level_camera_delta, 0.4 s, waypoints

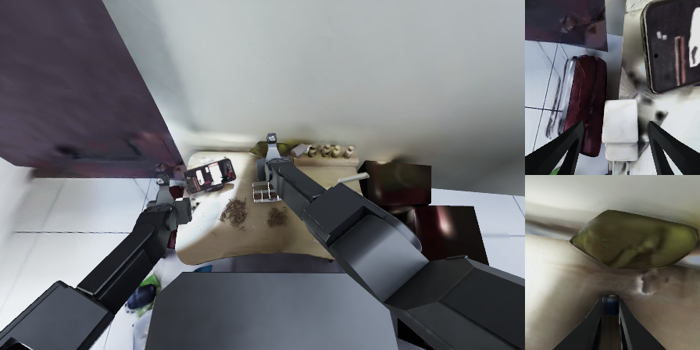R 18 676 418, -19 78 60, 98 11 18, 16. L -258 663 267, -7 81 59, 100 1 10, 63. Base. Camera 697, 0 87 49, 100 0 0

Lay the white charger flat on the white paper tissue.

R523460479501500501485 L497511505499499500501 B500500500
